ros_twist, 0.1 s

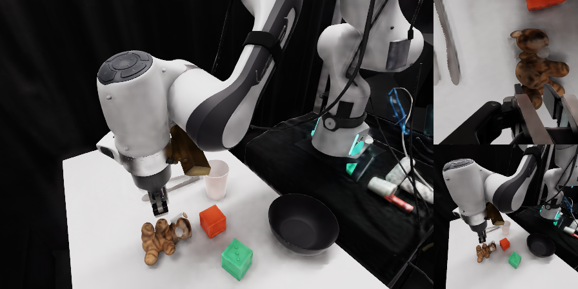R 637 -5 145, -1 -18 -98, 16 97 -18, 26. Camera 690 363 556, -41 -71 -57, -86 51 -3

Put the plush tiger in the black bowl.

twist: {linear: {x: 0.067, y: -0.008, z: -0.060}, angular: {x: 0.02, y: -0.01, z: 0.31}}
gripper: {position: 0.063}
